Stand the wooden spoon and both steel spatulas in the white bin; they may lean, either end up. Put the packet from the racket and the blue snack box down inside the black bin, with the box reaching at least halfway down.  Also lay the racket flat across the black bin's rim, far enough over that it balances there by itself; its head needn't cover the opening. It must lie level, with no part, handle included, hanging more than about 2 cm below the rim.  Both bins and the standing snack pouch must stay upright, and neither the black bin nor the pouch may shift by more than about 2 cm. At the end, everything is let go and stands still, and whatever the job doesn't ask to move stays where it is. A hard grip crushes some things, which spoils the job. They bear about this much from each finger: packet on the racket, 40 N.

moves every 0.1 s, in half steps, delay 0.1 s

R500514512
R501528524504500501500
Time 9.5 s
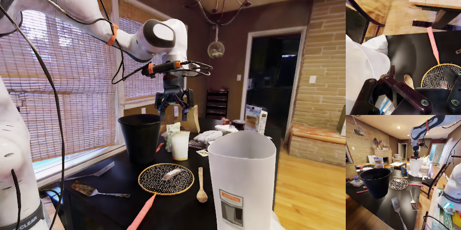C513 R500540396498595470419516556089e399462357

R502550544506500501500
R505566560510502501500
R503572566510502503500
R504576568510504503500
R504576570512504500500
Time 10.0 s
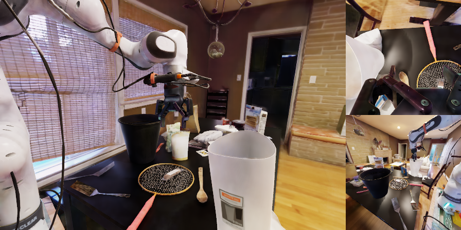C513 R500551405496596474418512555089e402462360

R504576570512506500500
R502556554510506501500
R502554554510506501500
R502558558510506499500
R501566566510506499500
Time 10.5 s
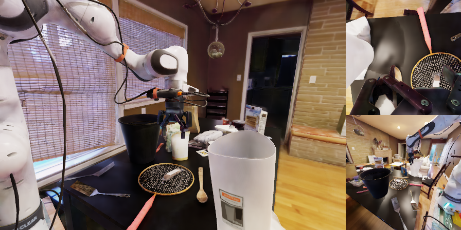C513 R500563415495598479418508557089e408463365

R499554553508504499500
R500558555508504499500
R502562558510506499500
R501568564512506500500
R499554553510506501500
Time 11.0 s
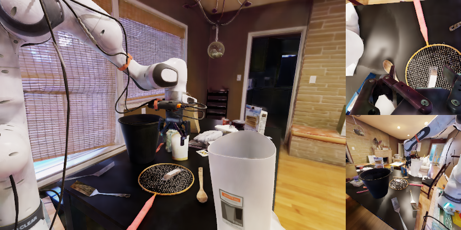C513 R500574425495598483418506557089e412465370

R499558553508506499493
R500560559510506499493
R499568567510506499494
R499556553508506499500
R500558555508506499493
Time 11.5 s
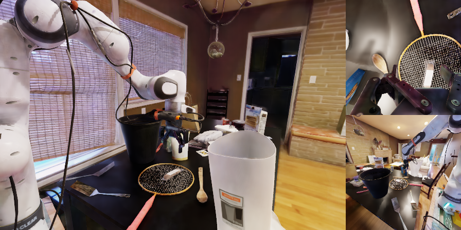C513 R499586435495599487419503558081e417468376

R500560559510506497493
R501566566512506496495
R501554552508506499500
R500558555508506499495
R502560558510506497495
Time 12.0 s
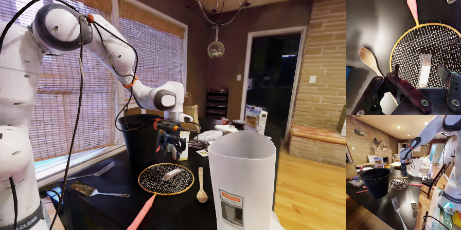C513 R498597443495600491419501559075e422472382

R503564566510506497495
R504554556508506497500
R505548552508506497500
R507540549508506497500
R508534545506506497500
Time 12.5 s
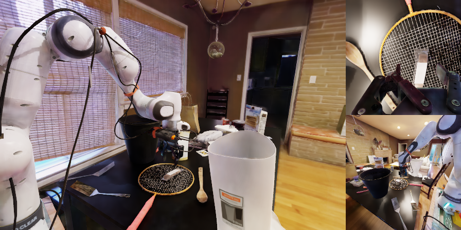C513 R497608451497600495420501560069e426476387

R508530541506506497500
R509526537506506497500
R509520533506504499500
R508518529504504499500
R508514529504504499500
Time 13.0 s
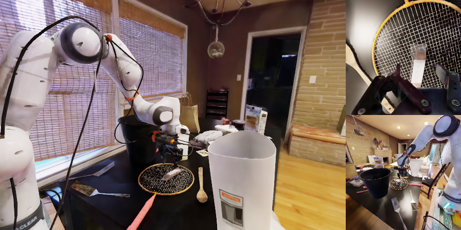C513 R497613455498600497420501560069e428478390

R508514529504504497500
R508514529506506497500
R508512525504506497500
R507508519504504499500
R508504517
